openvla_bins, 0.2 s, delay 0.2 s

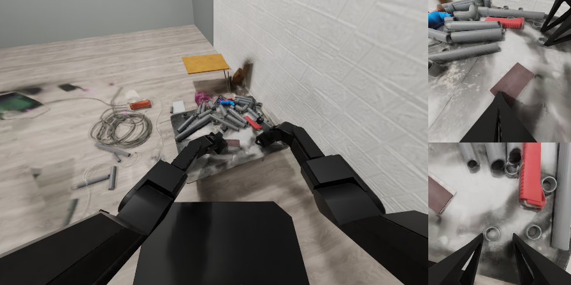R 251 -13 732, -23 21 95, 80 -51 31, 52. L 54 -5 732, 57 -9 82, 67 63 -39, 0. Base. Camera 640, 0 -52 -86

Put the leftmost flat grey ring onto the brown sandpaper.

128 129 129 128 128 127 132 126 132 130 128 127 129 0 128 128 128
